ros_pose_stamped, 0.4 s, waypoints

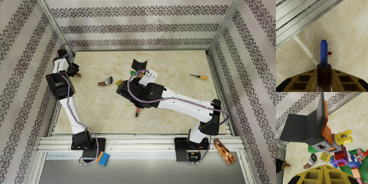R 246 0 330, 87 5 -49, -25 -80 -54, 0. L 516 486 38, 34 7 -94, 78 -58 24, 17. Camera -173 -11 966, 49 2 -87, 0 -100 -2
right_pose: {position: {x: 0.2460, y: -0.0002, z: 0.3301}, orientation: {x: -0.824, y: 0.257, z: -0.472, w: 0.180}}
right_gripper: {position: 0.0000}
left_pose: {position: {x: 0.5156, y: 0.4857, z: 0.0382}, orientation: {x: 0.872, y: 0.457, z: 0.168, w: 0.051}}
left_gripper: {position: 0.0167}

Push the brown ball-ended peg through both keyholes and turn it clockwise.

right_pose: {position: {x: 0.2460, y: -0.0005, z: 0.3298}, orientation: {x: -0.824, y: 0.257, z: -0.472, w: 0.179}}
left_pose: {position: {x: 0.5070, y: 0.4829, z: 0.0531}, orientation: {x: 0.874, y: 0.459, z: 0.154, w: 0.048}}
left_gripper: {position: 0.0000}
